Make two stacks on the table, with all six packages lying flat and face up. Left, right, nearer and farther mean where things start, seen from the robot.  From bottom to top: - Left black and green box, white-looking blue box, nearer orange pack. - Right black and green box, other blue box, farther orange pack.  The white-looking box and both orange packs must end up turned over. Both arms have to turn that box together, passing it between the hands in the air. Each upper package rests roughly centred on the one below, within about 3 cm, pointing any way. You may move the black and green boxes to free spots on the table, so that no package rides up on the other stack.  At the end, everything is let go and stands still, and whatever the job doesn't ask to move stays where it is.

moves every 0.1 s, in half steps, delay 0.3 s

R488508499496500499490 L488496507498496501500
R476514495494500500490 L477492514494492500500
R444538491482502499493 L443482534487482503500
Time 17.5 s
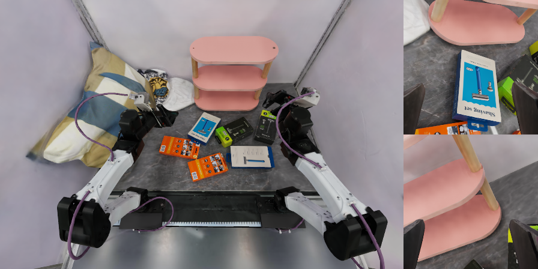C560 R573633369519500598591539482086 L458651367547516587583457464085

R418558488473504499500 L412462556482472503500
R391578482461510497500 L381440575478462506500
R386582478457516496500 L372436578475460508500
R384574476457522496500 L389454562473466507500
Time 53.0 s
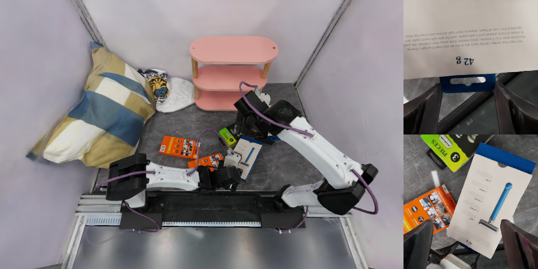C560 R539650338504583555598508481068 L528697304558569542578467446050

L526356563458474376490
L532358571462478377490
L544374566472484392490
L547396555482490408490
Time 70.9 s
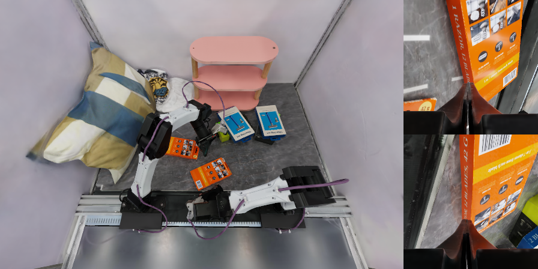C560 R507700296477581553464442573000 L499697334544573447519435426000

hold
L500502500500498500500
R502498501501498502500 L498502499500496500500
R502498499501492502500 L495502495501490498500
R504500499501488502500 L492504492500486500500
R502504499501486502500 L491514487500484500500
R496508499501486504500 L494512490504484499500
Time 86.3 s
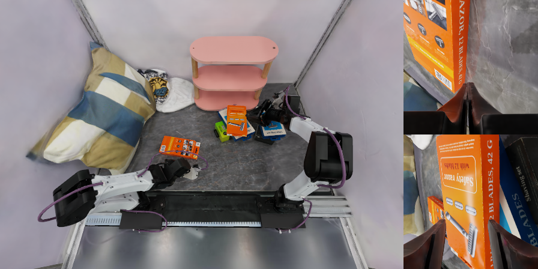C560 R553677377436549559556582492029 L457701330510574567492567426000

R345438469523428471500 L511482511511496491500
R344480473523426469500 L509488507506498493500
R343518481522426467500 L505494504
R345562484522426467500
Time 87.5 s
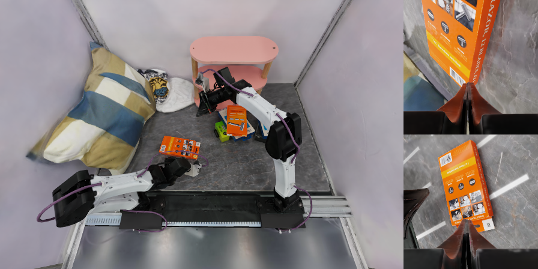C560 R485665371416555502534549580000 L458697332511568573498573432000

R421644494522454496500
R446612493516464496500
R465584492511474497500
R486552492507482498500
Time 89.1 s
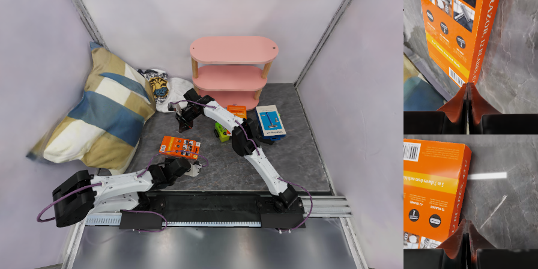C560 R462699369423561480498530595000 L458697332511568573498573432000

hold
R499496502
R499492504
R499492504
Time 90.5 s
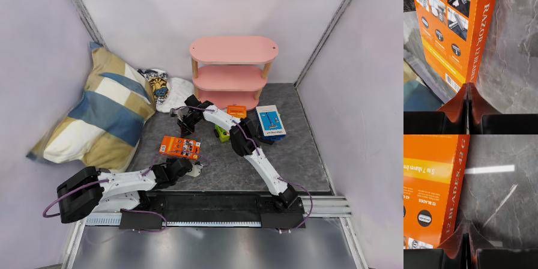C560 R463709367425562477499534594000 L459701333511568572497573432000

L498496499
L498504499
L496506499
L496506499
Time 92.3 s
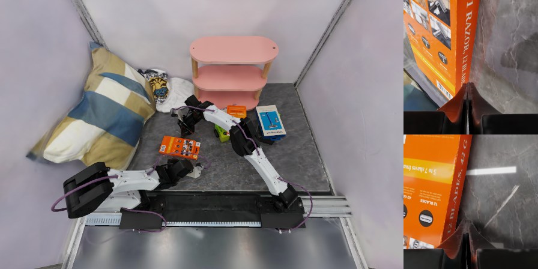C560 R463709367425561476498535594000 L459704333510569571495572431000

R498512491 L491520504
R501516490 L491522504
R503518490 L493518504
R503522490 L493516504
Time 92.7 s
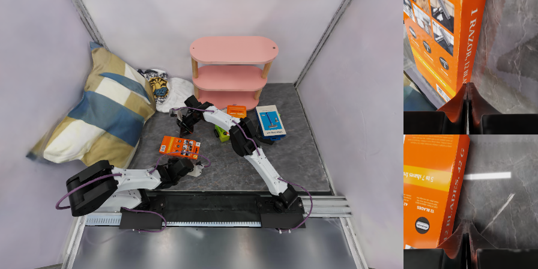C560 R461709367423560478497532595000 L460705334510568572497573431000

R503524488502500494500 L494514500
R505528489502500494500 L494510498
R505530489500500492500 L495508496
R508530488500500492500 L493508496
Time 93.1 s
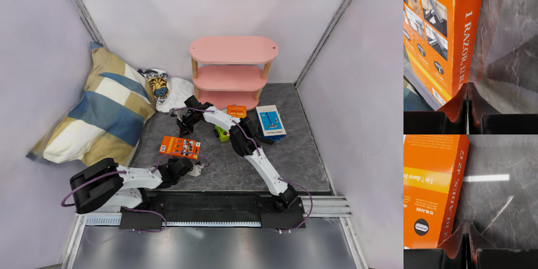C560 R461708368422559478497531595000 L459707335510568572498573431000

R500500500500500500500 L500500500500500500500
L500500500
hold
hold
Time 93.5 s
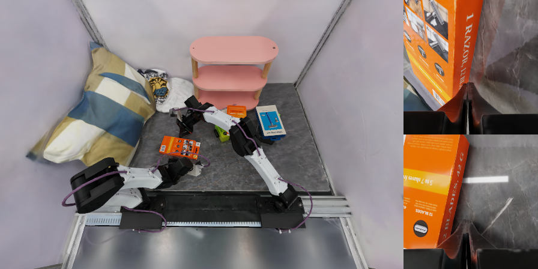C560 R461708368422559479497530595000 L460707336511568572498573432000

R501500498
R501500496
R503502490501500496500 L499498502
R502502486 L499500504
R503502476500500494500 L501498511
R503502468500500492500 L501498517
R501500459498500491500 L503498526
R499500452498498491500 L510494532
R500500454496498493500 L515492529
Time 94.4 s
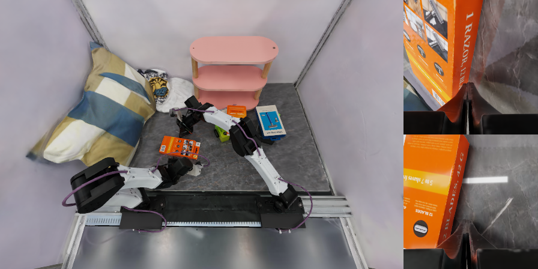C560 R461708368422559479497529596000 L459708336510568572498573432000

R504498464495500495500 L522486527
R506488472495502495500 L523484521504504495500
R506478471493500494500 L524482519504502493500
R505462468493500494500 L524484517506502493500
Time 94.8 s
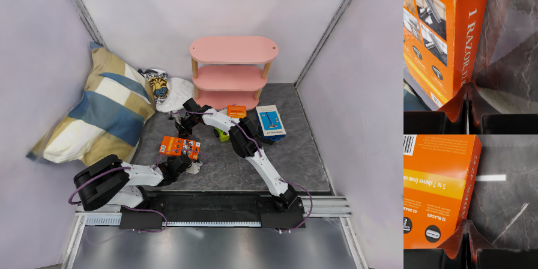C560 R460708364423560480496528596000 L457709338508570571497571430000

R503446466493500494500 L523484515506502493500
R504430457491500495500 L522486510506502493500
R499412450490498497500 L523486508507502491500
R494398440492498500500 L520488502507502491500
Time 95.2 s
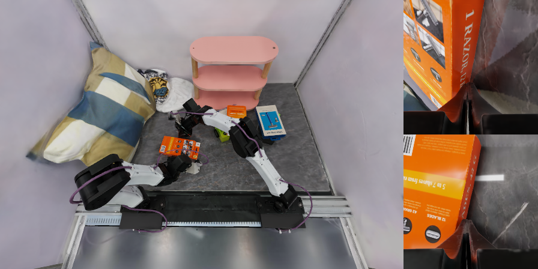C560 R460709364423561481497527596000 L457710338507570571496571430000

R486388430493496504500 L518490497507502491500
R482388416493494504500 L515492492506500493500
R482398401491494504500 L512494487506500493500
R484418394492496498500 L511496484507500491500
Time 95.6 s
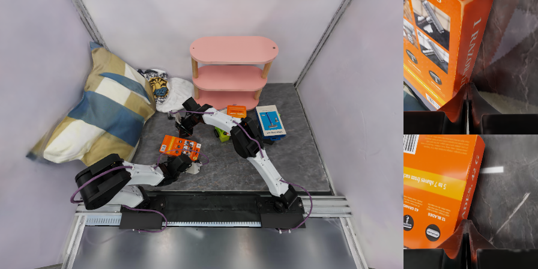C560 R461705363425564483501526596000 L457710338507571570496571429000

R489440389493500490500 L507498483504498493500
R491456385493502481500 L503498482505496491500
R493470384494504476500 L502498480503496490500
R500486388493506473500 L500498479500498492500
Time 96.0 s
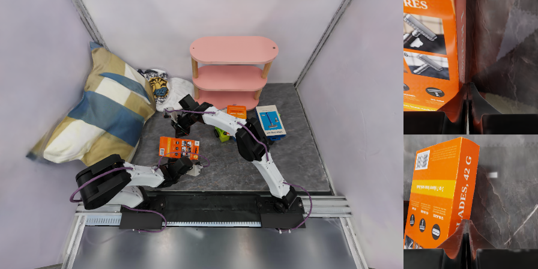C560 R458692357424563487500521598000 L458710336508570571494572431000

R509500394492506471500 L500496477500498494500
R519514410487506472500 L499496481
R525526426485506473500 L499496483
R531532442482504474500 L497496489
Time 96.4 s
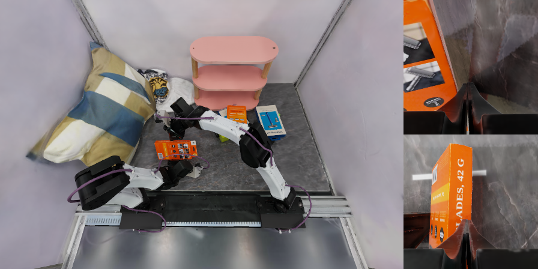C560 R453684349426567494503513599000 L458710334509568572497573432000

R535534450482504476500 L498496491
R534534451481502478500 L498496493
R532532451481500480500 L498496493
R530532450483498481500 L498496493
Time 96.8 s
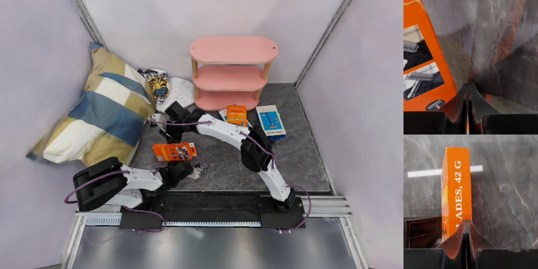C560 R452682344428570498507510599000 L458710333509569572498572431000

R530530450482498483500 L498496493
R528530452482498483500 L497496497
R527528454484498483500 L498496501
R524528457483498485500 L497496503
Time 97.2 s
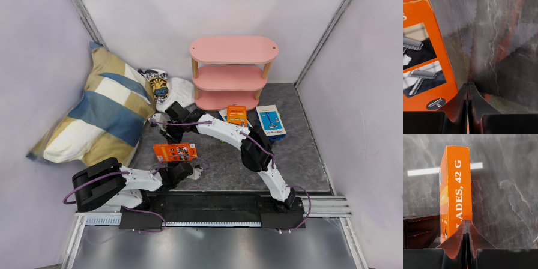C560 R452683344429571498508511599000 L458710332510569572498572431000

R521528460485496486500 L497496503
R521528460485496486500 L497496503
R521528462485496486500 L499496504
R521528462485496486500 L499496504
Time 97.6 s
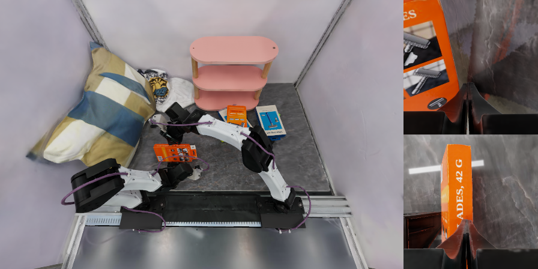C560 R453683343430571498509511599000 L458710331510569571498572431000

R521528462485496486500 L499496504
R520528460485496486500 L499498504500500500500
R520528458485496486500 L499496504496500501500
R519526453485496486500 L499496502491500502500
R518526451485496487500 L501498502487500501500
R518526449485496487500 L505496505484500500500
R518526449485498487500 L508496508482500499500
R515528448485496487500 L509496507482500499500
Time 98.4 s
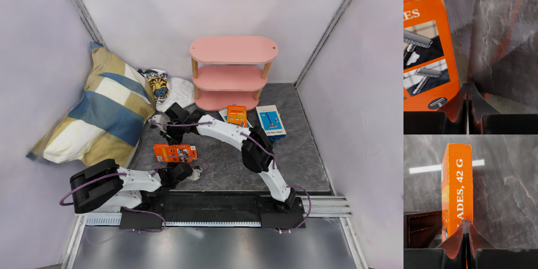C560 R453683342430572498509511599000 L458710331510570570497571430000

R515530452485498486500 L509496507485500500500
R516534457485498486500 L509496507488502499500
R519536462485498486500 L509496507492502500500
R520538466487498486500 L509496507494502498500
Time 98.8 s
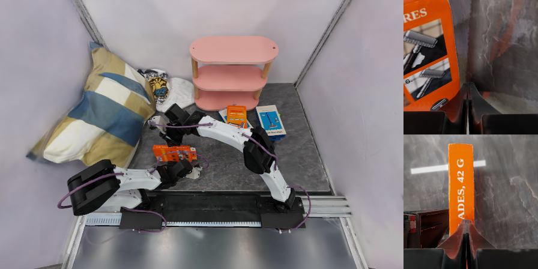C560 R453681340430571497508512599000 L458710331509575566498566425000

R521540469488498484500 L509496507
R523540471488498484500 L509496507
R522540473488498484500 L509496507
R507518496495500496500 L508500500
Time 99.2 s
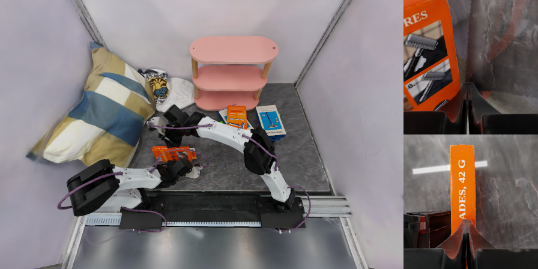C560 R452681338430571497508512599000 L458710331509577564498564423000

R504510516 L506506493494504498500
R505510520 L505506495494502498500
R503508519 L505506495
R501508517 L503504497
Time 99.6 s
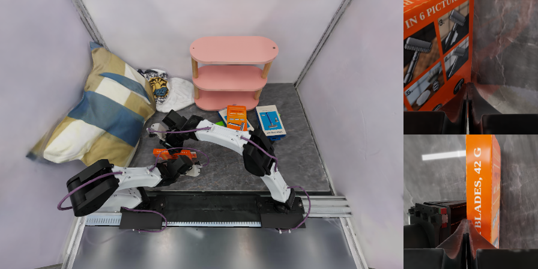C560 R455685331435576490506518598000 L458709332509576564498564423000

R501508517 L501504498
R500508515 L499504498
R501508513 L499504498
R500508506 L498504499
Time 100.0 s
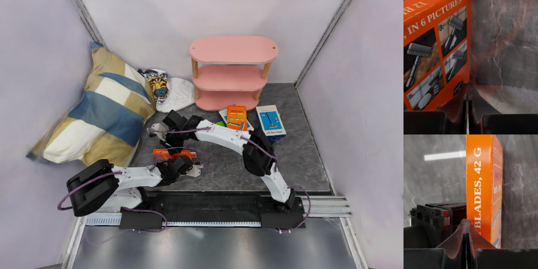C560 R455685331435575489506519598000 L459709332510577562498563422000

R499508502 L498502499
R500506500
R500506500
R500506500
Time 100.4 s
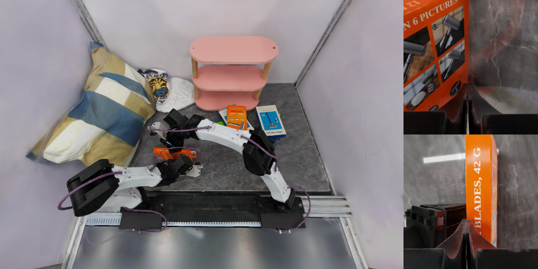C560 R455685333434575490507519598000 L459709332510578562497563422000

R500506500
R500504500 L499498496
L498498493
R500492500 L496492478
R500480500501500496500 L495486467
R501470504510498486500 L490472447
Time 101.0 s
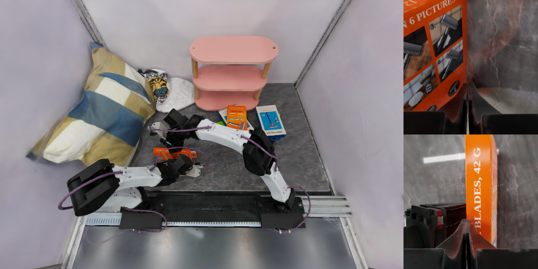C560 R455685333434575490507519598000 L458710332509578562498562422000

R502460509517498478500 L486464432
R507462512525496470540 L489452414500508508500
R510464509528494466540 L491444406496514515500
R513468499524492473540 L513426400489530530540
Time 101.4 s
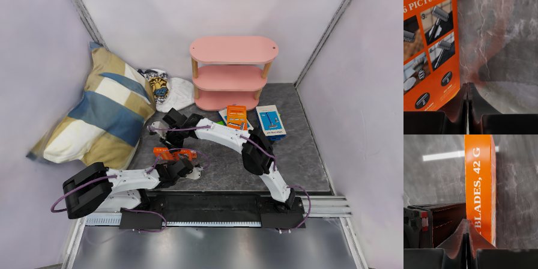C560 R455684334437577492508518598000 L459707327512578561498562421000

R514472496518494480526 L527416397487544540540
R517468492511494491522 L540408395482558551540
R511466491505496495513 L544412394479568559540
R500458494505496504500 L535426404479568561540
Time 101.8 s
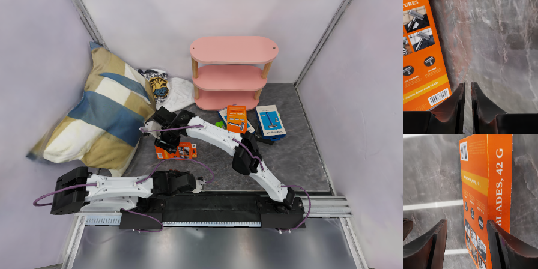C560 R454684338449586501510505599045 L465697313518581556485559421022

R489448495506494510500 L528436414480566557530
R483444495506494514500 L506458441487552548508
R480444497506494514500 L492474460491540539500
R485456494503496511500 L481492478494526529500
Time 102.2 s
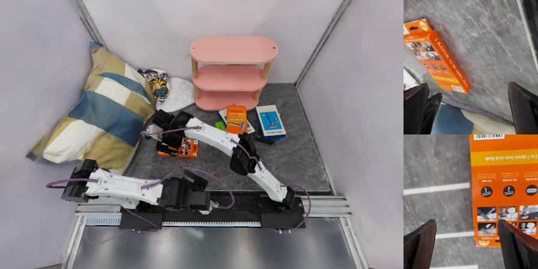C560 R459687337458591501510503599062 L479682297519588543451546426079

R491464495502498509500 L479500488498518522500
R497478495500498506500 L484502491498514514500
R501488496 L487500494499512510500
R501488496 L491500493500510508500
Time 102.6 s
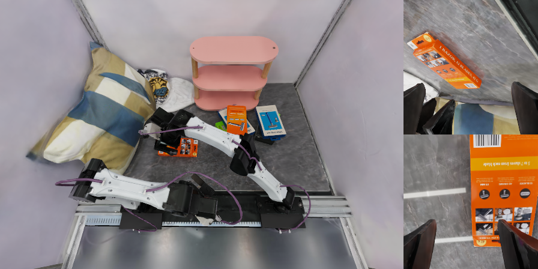C560 R456682337454589503508501600062 L481678291513593536434535433084

R503490497 L491500495500510508500
R502490499 L493500496500508506500
R502492501 L495500496501506504500
R497494503
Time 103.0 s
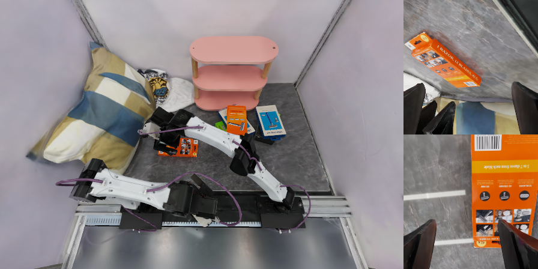C560 R456681337453588503507501600062 L480678291510593535432532434084

R497500503
R497504503
R499504504
R499504502
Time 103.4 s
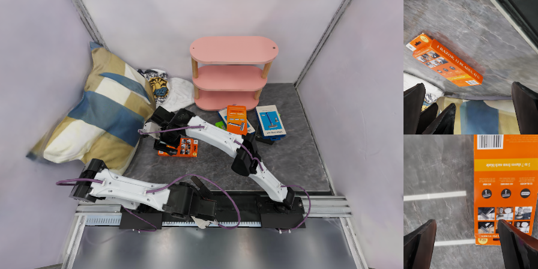C560 R456680336452588502507501600062 L479678290509593535429531437084

R499504502
hold
hold
hold
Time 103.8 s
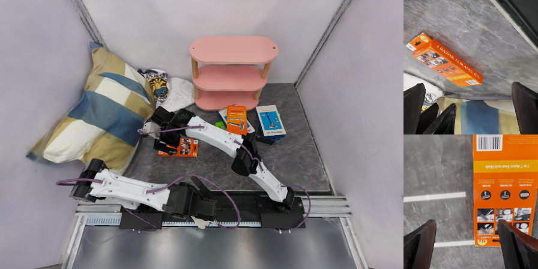C560 R456680336452588503507501600062 L479678290509593535429530437084

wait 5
R512500508499504498522 L492504512498496501460
R525496513499506498522 L485508523495494503460
R560486529497514495516 L464518556486486506460
R593472545495522495500 L441528583478480511460
R627446567497532497500 L419538612470474510460
R641426581498538499500 L412544621465476507474
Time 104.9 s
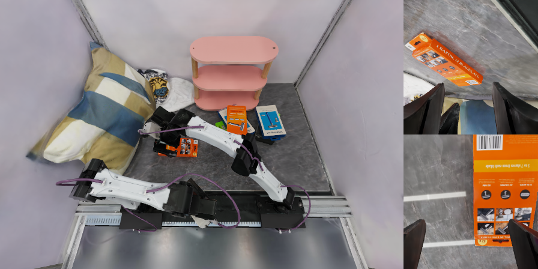C560 R457681336453588502507502600083 L479678292508594534429529436044

R650424581498540499500 L415550626461480497500
R652436574495540495500 L419552627461486491500
R653456561491538489500 L428554625464490480500
R649468552487536486500 L433556627468494472500
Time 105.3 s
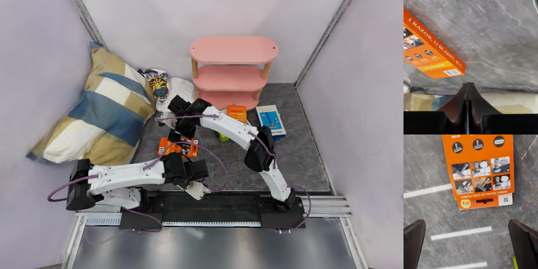C560 R476675347457590507522503598084 L465682311496597523445517418000

R627478536485528487500 L438558632474496466500
R608478524487522488500 L444550642485494458500
R565478506491512493500 L452538649498492454500
R532476497497504497500 L456534650507492452500
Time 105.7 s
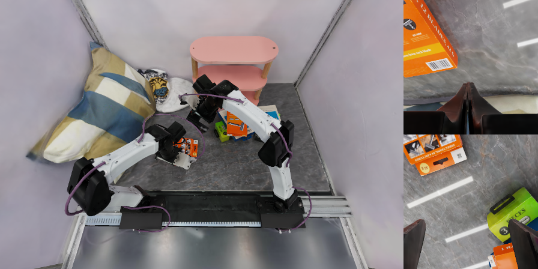C560 R498667360460591515541503591084 L448690330498600504463502407000

R510482488 L468526622510494457500
R503484488 L480520600512496464500
R501484490 L499510562509502474500
R501482490 L513502537508504479500
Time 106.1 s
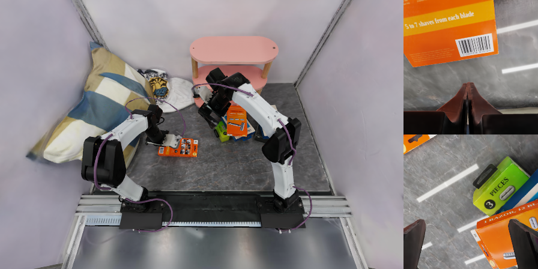C560 R509666364465593514550506586084 L435697351514599498475502403000

R500484492 L515498521506504485500
R500486494 L512498516505502489500
R499490496 L508498515505502491500
R499496498 L508498515505502491500
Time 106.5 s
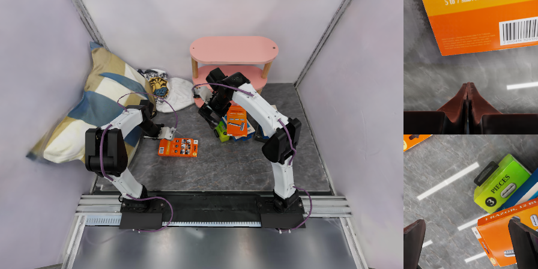C560 R509666363466593513550506587084 L433699359523597501477507403000

L507498512502500492500
L504500509502500494500
R499504502 L501502504
R499504502
